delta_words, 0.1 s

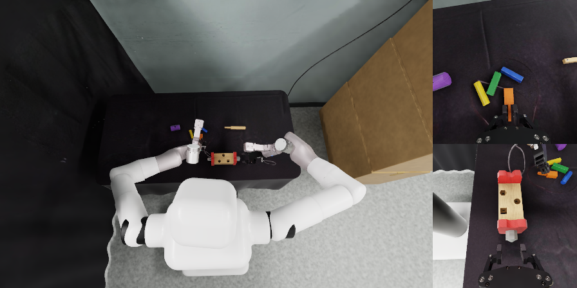R 169 1115 331, -65 76 0, -2 -2 100, 37. L -88 1158 452, 7 79 60, 99 1 -12, 11. Camera 1189, 1 94 35, 100 -1 0

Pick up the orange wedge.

R right 0 tipaway 0 open 1 L down 13 tipaway 0 close 1
